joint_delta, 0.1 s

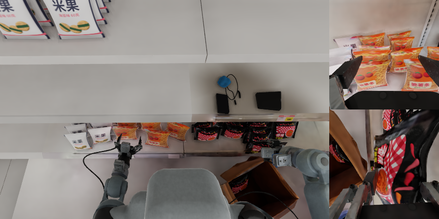R joints -132 32 107 128 -1 -1 -71, 312 -427 335, 46 12 -88, 88 6 47, 46. L joints 103 -73 -33 -128 -13 14 0, 416 222 232, 95 -13 -30, -14 -99 -3, 101. Camera 22 37 1323, 45 0 -89, -1 -100 -1

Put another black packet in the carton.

R460598568537520624458495
